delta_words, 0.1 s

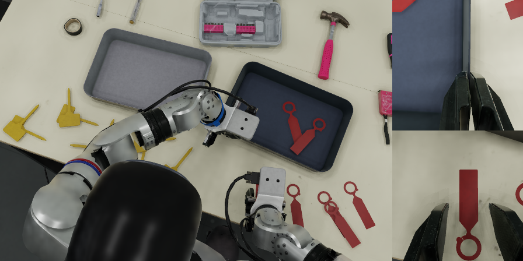R 138 891 149, 6 82 57, 99 1 -12, 40. L 92 886 275, 52 84 -13, -42 12 -90, 3. Camera 925, 0 95 31, 100 0 0

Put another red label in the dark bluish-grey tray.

R down 2 tipaway 0 open 1 L close 3
